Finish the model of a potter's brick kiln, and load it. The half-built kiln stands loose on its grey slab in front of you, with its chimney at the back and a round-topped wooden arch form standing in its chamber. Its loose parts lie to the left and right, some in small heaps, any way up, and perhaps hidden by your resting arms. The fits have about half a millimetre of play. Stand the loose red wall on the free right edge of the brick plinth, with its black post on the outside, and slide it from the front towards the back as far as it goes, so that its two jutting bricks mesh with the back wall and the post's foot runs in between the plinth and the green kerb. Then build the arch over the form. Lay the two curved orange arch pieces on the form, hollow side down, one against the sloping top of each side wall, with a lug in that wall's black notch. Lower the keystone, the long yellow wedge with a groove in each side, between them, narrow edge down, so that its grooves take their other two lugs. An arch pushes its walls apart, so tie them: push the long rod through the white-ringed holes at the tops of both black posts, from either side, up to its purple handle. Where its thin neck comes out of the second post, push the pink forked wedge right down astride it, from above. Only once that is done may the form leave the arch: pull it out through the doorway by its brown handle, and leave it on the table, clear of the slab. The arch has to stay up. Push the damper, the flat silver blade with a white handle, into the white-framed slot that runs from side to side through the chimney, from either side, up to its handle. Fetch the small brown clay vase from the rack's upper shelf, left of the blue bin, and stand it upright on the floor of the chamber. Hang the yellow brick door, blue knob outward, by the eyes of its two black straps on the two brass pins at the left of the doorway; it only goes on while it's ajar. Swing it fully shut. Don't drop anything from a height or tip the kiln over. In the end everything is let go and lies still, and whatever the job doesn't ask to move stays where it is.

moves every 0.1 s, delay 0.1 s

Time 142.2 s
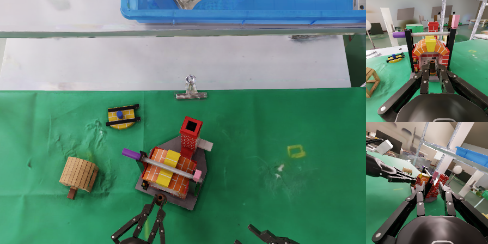C571 R529685258424500565559458569033e611640169 L493707277537510592593500462013e434655152

hold
L500501504500500499490
L500501507500501498490
L501500506
L500500502
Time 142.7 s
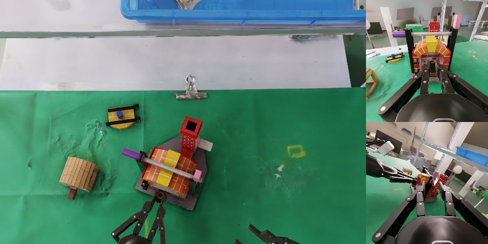C571 R529685258424500565559458569033e611640169 L493707279538509592592498462013e433656154

L501501501
L501500502
L502500504
L503501505e494502508
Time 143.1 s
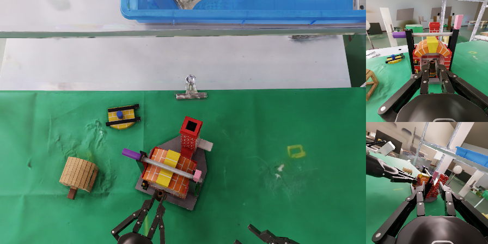C571 R529685258424500565559458569033e611640169 L493707279538509592592499462013e433656155

L504500508e494503510
L503500510
L503501511
L504500510
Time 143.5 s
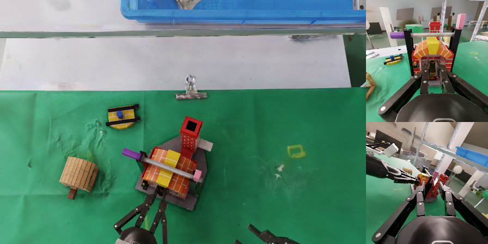C571 R529685258424500565559458569033e611640169 L494707282538510592592498462013e432657158

L504500509
L504501508
L504500509
L503500508
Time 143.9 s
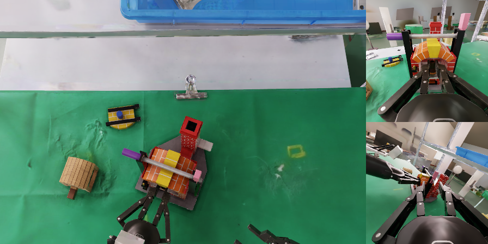C571 R529685258424500565559458569033e611640169 L496707286538509592592498462013e433658161

L502501505e495501508
L502501505e495501509
L502500506
L501500505
